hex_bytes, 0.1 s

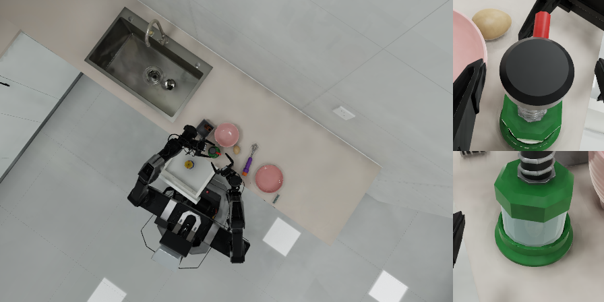R -44 1405 39, -54 17 83, 84 0 55, 92. L -84 1320 84, 84 46 -27, -30 -1 -95, 64. Camera 1478, 0 100 6, 100 0 0

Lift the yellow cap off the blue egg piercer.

80080080080080080000D8228117668017F17F44CC
